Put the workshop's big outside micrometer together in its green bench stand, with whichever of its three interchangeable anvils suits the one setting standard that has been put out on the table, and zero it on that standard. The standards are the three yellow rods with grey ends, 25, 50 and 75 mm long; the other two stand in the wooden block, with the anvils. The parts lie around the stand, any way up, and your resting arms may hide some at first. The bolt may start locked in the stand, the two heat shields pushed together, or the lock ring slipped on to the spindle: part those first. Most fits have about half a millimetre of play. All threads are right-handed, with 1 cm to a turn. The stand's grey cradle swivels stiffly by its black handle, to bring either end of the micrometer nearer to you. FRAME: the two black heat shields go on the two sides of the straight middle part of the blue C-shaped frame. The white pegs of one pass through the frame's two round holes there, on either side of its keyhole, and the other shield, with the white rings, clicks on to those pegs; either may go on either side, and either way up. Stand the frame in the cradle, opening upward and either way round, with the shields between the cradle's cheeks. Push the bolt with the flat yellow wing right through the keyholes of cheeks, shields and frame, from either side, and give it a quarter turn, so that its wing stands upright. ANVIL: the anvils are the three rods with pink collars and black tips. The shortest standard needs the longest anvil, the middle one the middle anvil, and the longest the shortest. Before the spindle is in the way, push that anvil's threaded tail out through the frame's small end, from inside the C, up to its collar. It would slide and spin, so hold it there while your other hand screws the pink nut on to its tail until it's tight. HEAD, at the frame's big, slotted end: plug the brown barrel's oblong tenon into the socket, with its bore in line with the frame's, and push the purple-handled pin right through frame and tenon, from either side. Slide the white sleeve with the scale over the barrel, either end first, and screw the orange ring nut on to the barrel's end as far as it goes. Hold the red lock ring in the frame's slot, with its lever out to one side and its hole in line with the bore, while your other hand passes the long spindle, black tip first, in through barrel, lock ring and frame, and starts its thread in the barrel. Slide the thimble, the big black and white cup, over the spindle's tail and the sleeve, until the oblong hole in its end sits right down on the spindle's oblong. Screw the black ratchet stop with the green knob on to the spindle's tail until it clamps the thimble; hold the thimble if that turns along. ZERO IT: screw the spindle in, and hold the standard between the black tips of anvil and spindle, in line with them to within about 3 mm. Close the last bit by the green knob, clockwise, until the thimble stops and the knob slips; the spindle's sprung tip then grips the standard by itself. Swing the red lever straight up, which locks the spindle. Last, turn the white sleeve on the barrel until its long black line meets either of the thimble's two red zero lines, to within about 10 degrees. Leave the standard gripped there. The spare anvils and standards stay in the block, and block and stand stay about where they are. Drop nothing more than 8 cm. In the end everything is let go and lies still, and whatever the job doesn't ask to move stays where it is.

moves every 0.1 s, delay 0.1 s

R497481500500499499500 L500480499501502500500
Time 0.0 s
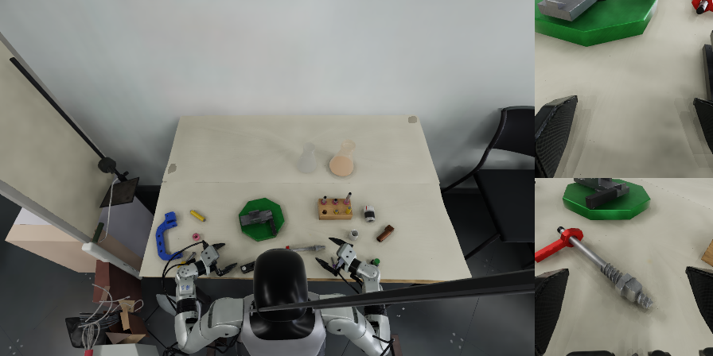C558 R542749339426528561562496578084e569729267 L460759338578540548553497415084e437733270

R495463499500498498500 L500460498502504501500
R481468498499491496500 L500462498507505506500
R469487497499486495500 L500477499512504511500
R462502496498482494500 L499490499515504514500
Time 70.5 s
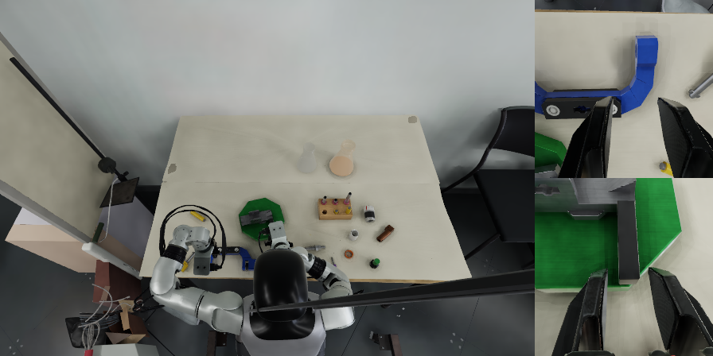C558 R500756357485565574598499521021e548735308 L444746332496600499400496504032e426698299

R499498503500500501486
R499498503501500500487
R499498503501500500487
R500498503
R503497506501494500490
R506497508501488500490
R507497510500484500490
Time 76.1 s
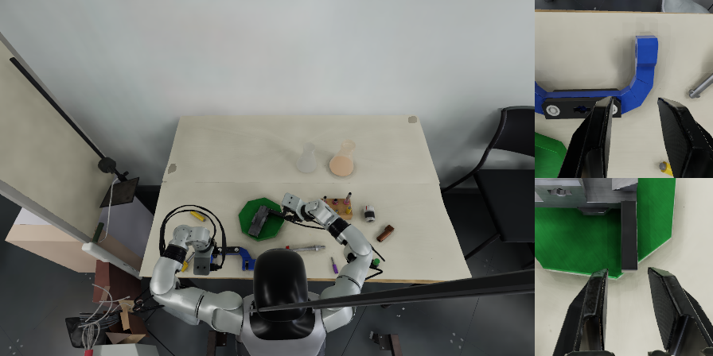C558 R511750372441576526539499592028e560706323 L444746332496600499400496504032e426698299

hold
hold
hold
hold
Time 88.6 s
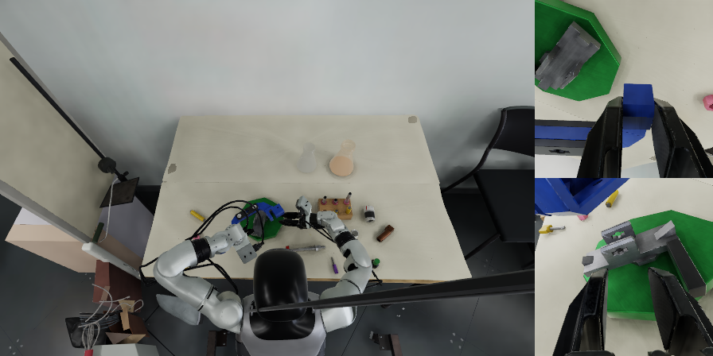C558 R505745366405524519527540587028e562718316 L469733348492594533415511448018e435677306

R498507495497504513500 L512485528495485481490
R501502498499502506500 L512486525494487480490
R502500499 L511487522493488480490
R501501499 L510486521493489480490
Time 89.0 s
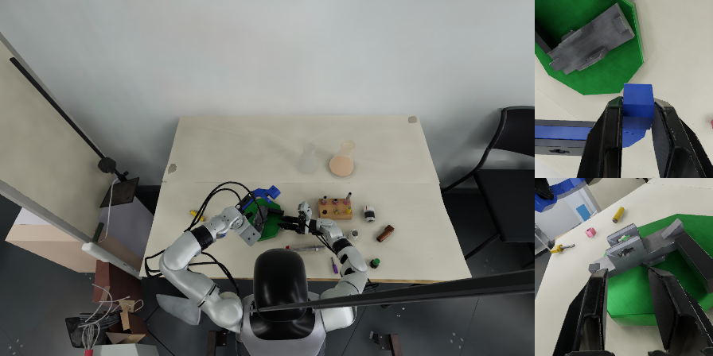C558 R504747364403512522525546585028e560723314 L472732356505597524430521432018e437678310

R500501499 L510486518492491480490
R500502498 L510485516492491480490
R500501498 L511485513491492479490
L511484512491493479490
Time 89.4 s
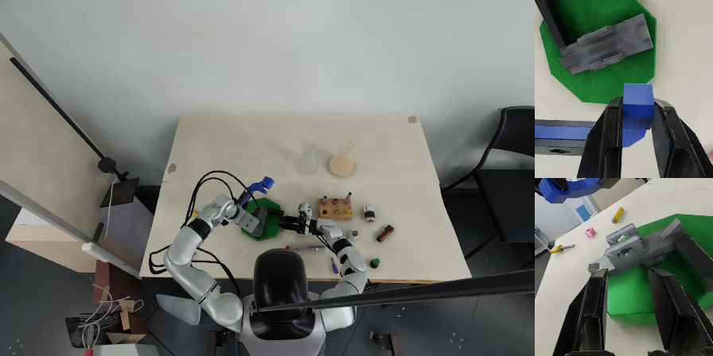C558 R504747364403512522525547585028e560723314 L473732360522597512444522420018e438681313

L511484510491494479490
L511483508491494478490
L512482505491494478490
L512481504491495478490
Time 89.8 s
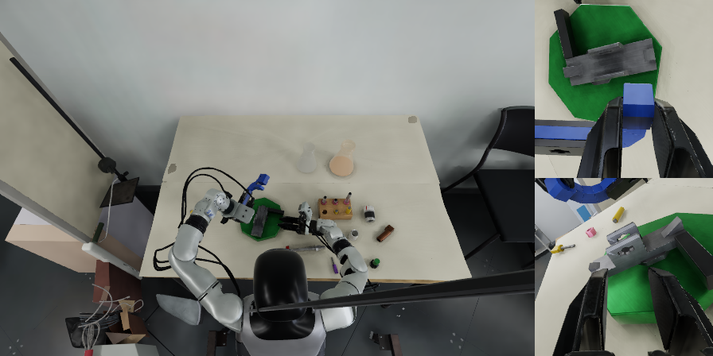C558 R504747364403511522525547585028e560723314 L474733361542591499457519412018e440686316

L513481502491496478490
L512481501491496478490
L512480498491496478490
L513479497491497478490
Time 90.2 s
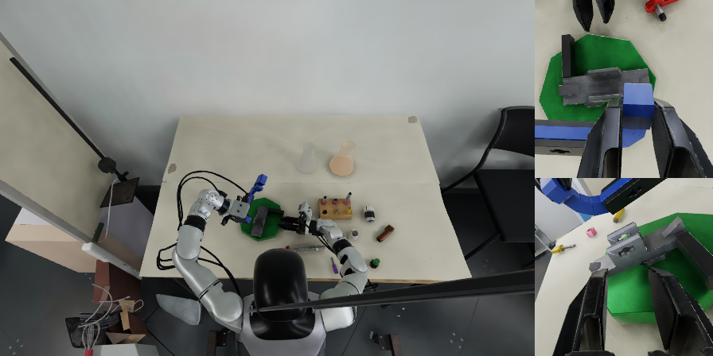C558 R504747364403511522525547585028e560724314 L477732359561578487466512407018e440691318

L513479494491498478490
L513479493491498477490
L513479491492498478490
L512479491493498479490
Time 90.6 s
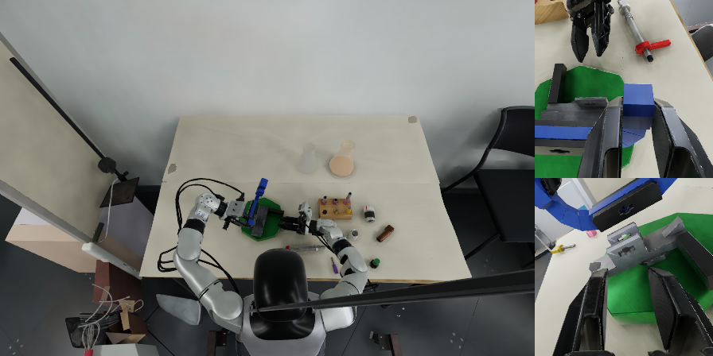C558 R504747364403511522525547585028e560724314 L481731355578559478471503404018e439695318

L510481494496499484490
L508486497498499487490
L506489499500499490490
L506491499501499491490
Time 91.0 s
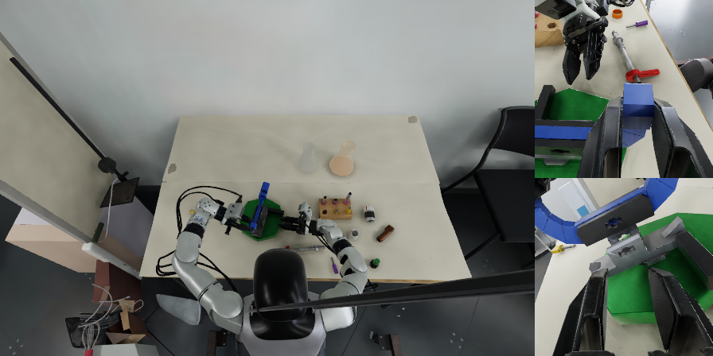C558 R504747364403511522525547585028e560724314 L483730351586544474473497404018e438698317

L506490500501499491490
L505491501501499491490
L505492501501499492490
L505490502503500493490
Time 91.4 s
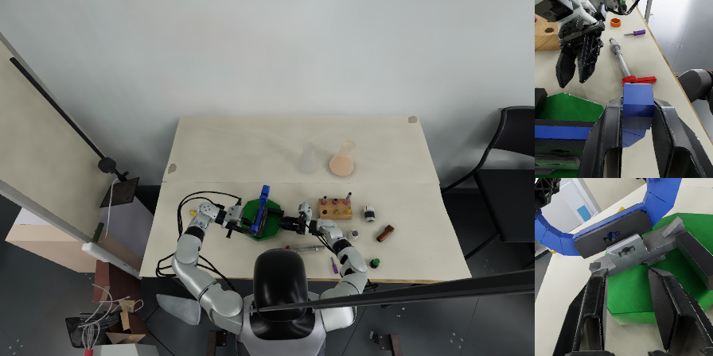C558 R504747364403511522525547585028e560724314 L484732349589538474474495404018e437700316

L505488502503500495490
L505487503504501496490
L505487503504501496490
L504487503504501496490
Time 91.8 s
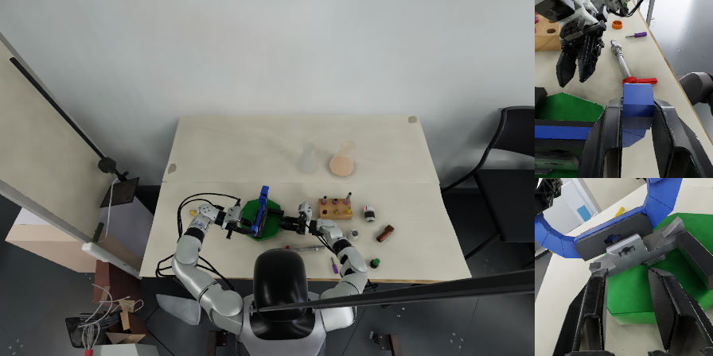C558 R504747364403511522525547585028e560724314 L484732349590536475475495403018e437701316

L505487503504501496490
L504488503504501496490
L504490502503501497490
L503493501502501498490
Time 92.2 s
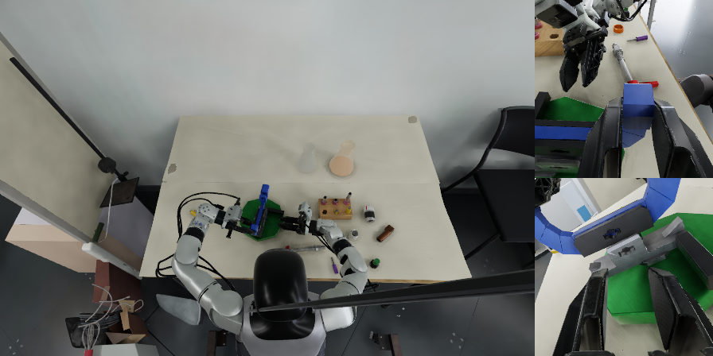C558 R504747364403511522525547585028e560724314 L485730350591534475474498403018e437701316

L498501501
L497503501
L497503501
L498502501
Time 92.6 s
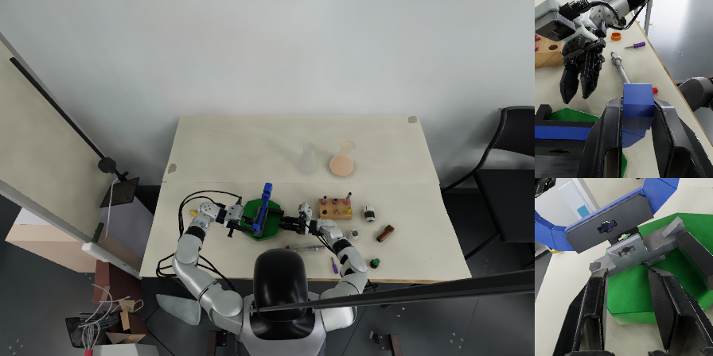C558 R504747364403511522525547585028e560724314 L486728350591533474472499404018e437700316

L498502501
L498502500
L499502500
hold
hold
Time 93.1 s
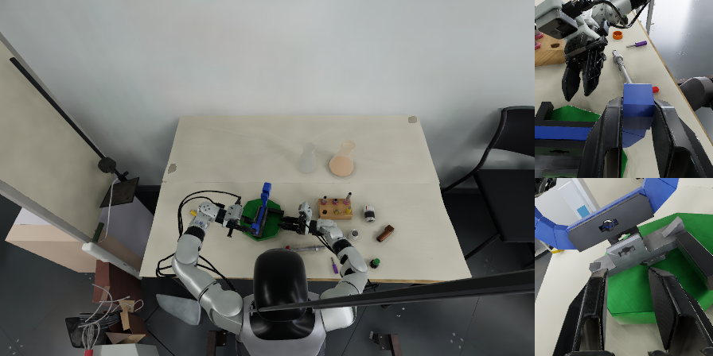C558 R504747364403511522525547585028e560724314 L485729350591534475473499404018e437700316

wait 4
L498501502501499500490
L495502503502498500490
L496502503
L497500503
L498499502
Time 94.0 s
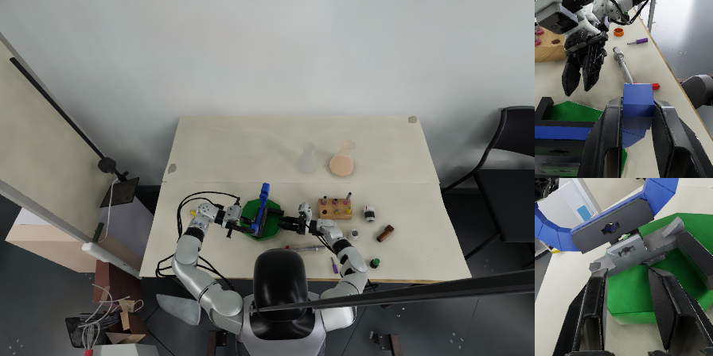C558 R504747364403511522525547585028e560724314 L484730350591534476475499403018e437701316

hold
hold
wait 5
L500502501
L500505501
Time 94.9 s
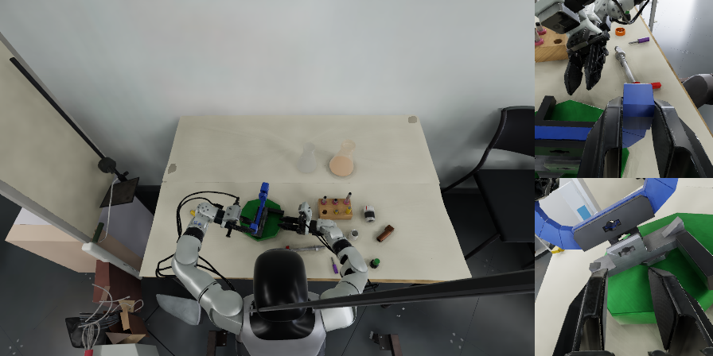C558 R504747364403511522525547585028e560724314 L484730350591534477475500403018e437701316

L501507501
L502507500
L501507500
L501508500
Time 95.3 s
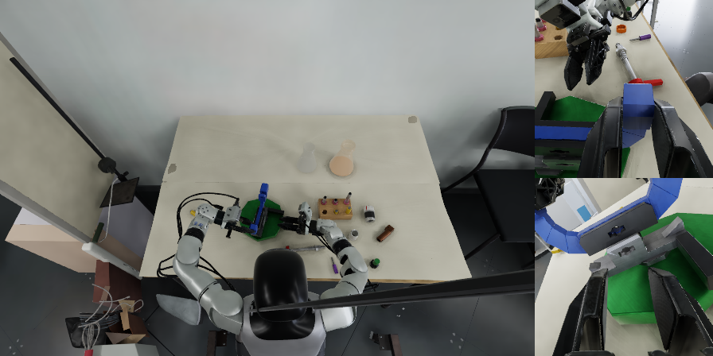C558 R504747364403511522525547585028e560724314 L484732351591534477475500403018e437702316

L501505500
L501503500
hold
hold
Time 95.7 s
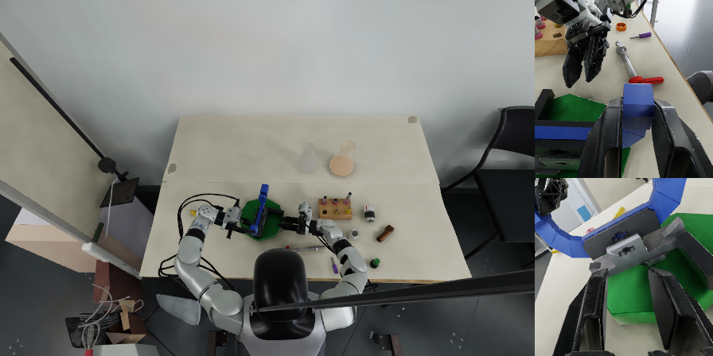C558 R504747364403511522525547585028e560724314 L484733351591534477475500403018e438704316

L501504500
L501507500
L500508500
L500508500
L500508500
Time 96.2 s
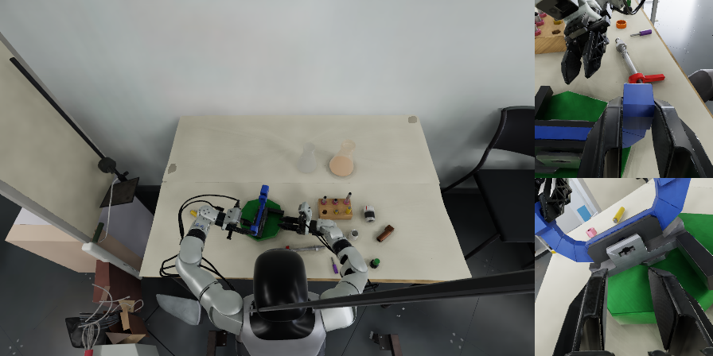C558 R504747364403511522525547585028e560724314 L484736351591534477475500403018e438705317

L500507500
L500504500
hold
hold
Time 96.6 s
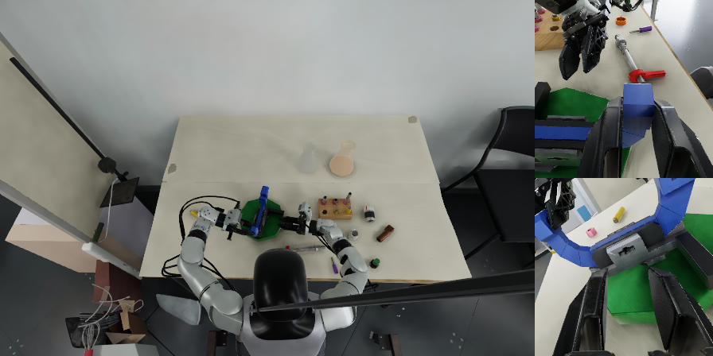C558 R504747364403511522525547585028e560724314 L484737351591534477475501403018e439706317

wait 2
L500500501
L500500501500500500514
L500500501500500500514
L500500500500500500511
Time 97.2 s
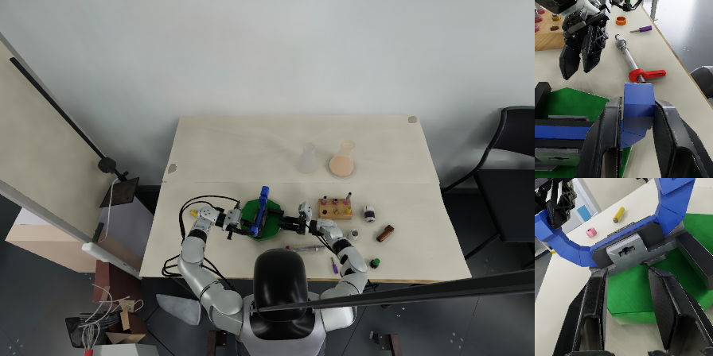C558 R504747364403511522525547585028e560724314 L484737351591534477475501403024e439706317

hold
hold
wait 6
L488492503500499501500
L475484507
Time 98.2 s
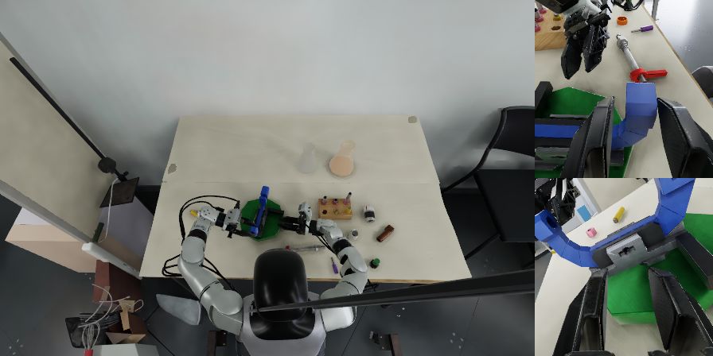C558 R504747364403511522525547585028e560723314 L483737351591534477475501403030e439706317

L472481509500498502500
R504495505504499494500 L471481512500494506500
R507491510508498488500 L471482511499492511500
R510494512510496483500 L470486511498489516500
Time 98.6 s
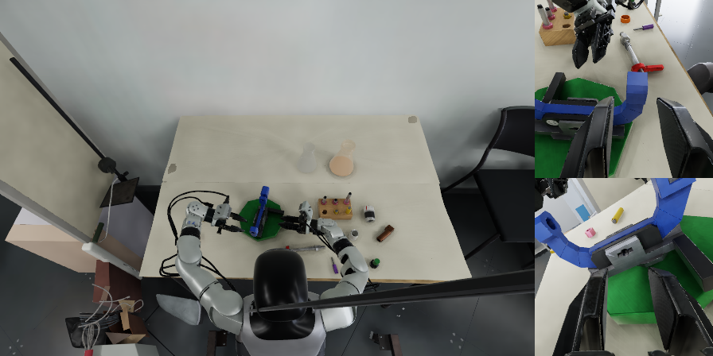C558 R505746365403513522526544586028e561722314 L474730354590539481479501402030e438703317

R510501510510496482500 L472491509497488519500
R513508510510496482500 L473496506497488520500
R514511510511496482500 L474497505498488521500
R513512511511496482500 L475499503499489521500
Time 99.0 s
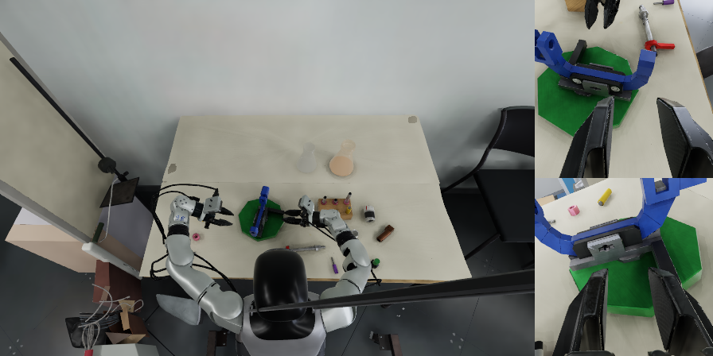C558 R509746369407529520529526592028e561717318 L463725357582557493494497400030e435693313

R511513511511496482500 L476500502499490522500
R507514514511496482500 L476502501500490522500
R504514516511496482500 L476503501501490522500
R503510511507498487500 L476504499502491523500
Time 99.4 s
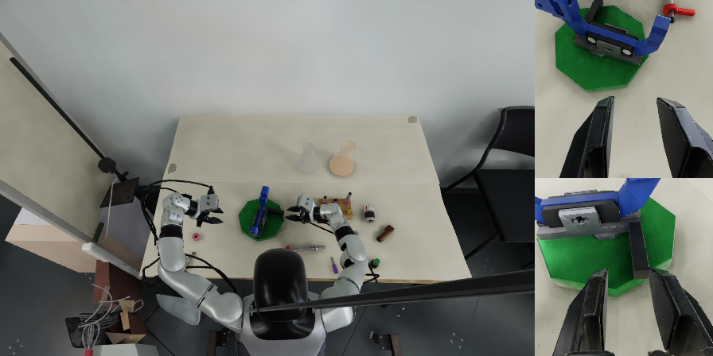C558 R512750374413544521527507596028e559715321 L455723358566575504507498400030e432686309

R504507505503499493500 L477504498502492523500
R502502502 L477504497503493523500
R501500502 L477505497504494523500
L478505497505495524500
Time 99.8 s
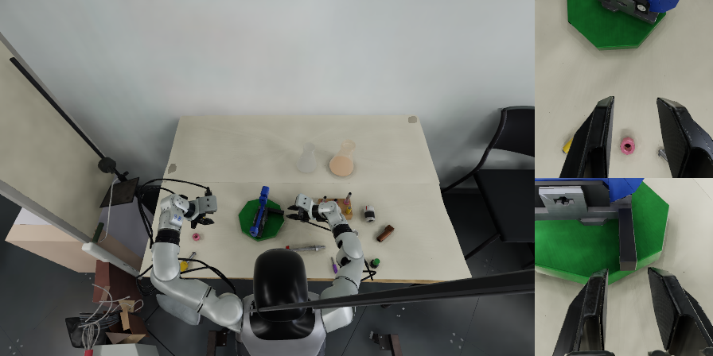C558 R513752375416550522526501596028e556714322 L447722357544589512517506402030e431682303

L478505496505496525500
L478505496506497525500
L478505495507498524500
L479505495507500524500
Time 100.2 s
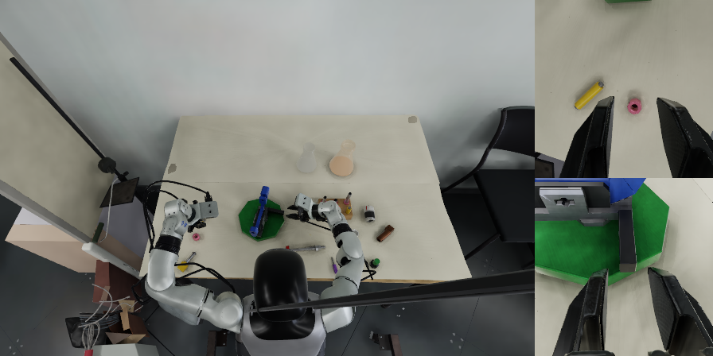C558 R512752376416550522526501597028e556714322 L440723355518596520519517403030e429680298

L480505495507501525500
L480504495508503525500
L480504494509504524500
L482503494509505524500
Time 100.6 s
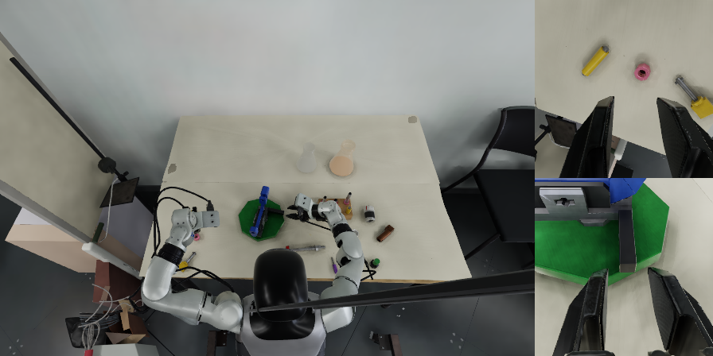C558 R512752376416550522526501597028e556714322 L434725351493596527511528405030e427681293

L483503495509506524500
L483503495509508524500
L483503495509509524500
L484504494508510524500
